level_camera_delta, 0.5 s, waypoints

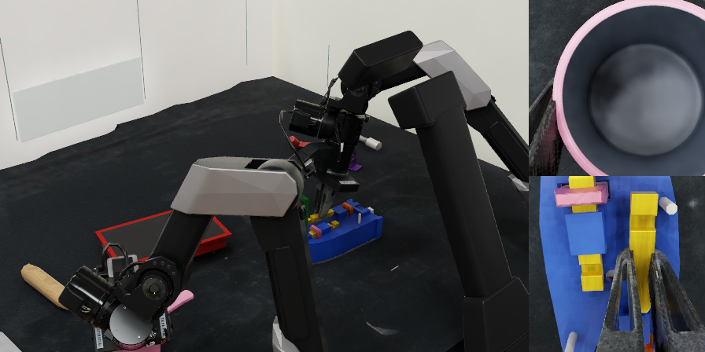R 105 769 1244, -24 96 -16, -56 0 83, 11. L -198 791 923, -15 70 69, 97 -1 23, 84. Camera 843, 0 49 87, 100 0 0

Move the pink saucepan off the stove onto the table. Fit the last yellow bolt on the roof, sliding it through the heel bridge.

R500511498500500502489 L501511500499499500483
